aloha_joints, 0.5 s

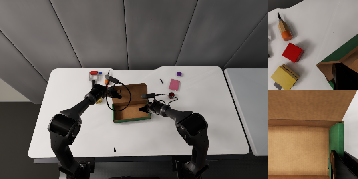R joints 32 114 -60 -22 24 44, 358 -101 47, 37 6 -93, 12 -99 -2, 9. L joints -22 105 -74 1 30 5, 426 120 138, 43 -22 -88, -46 -89 0, 0. Camera -46 5 1025, 49 -1 -87, 0 -100 1
[-0.382, 1.832, -1.289, 0.015, 0.521, 0.087, 0.00, 0.560, 1.988, -1.050, -0.384, 0.424, 0.768, 0.09]

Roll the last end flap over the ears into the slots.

[-0.358, 1.891, -1.342, -0.025, 0.500, 0.143, 0.00, 0.565, 1.999, -1.041, -0.384, 0.427, 0.757, 0.00]
